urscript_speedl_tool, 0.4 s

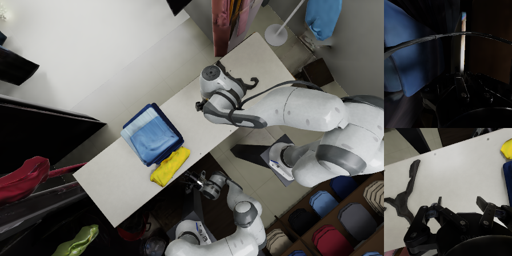R 93 998 185, 7 98 -19, -93 0 -38, 87. L -106 1300 -158, -80 -5 60, 2 -100 -5, 10. Camera 1129, 0 100 7, 100 0 0

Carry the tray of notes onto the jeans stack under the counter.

speedl(in_tool([0.000, 0.000, 0.000, 0.00, 0.00, 0.00]), a=5) # right
rq_move(1) # right
speedl(in_tool([0.001, -0.029, 0.136, -0.02, 0.00, -0.14]), a=5) # left
rq_move(255) # left
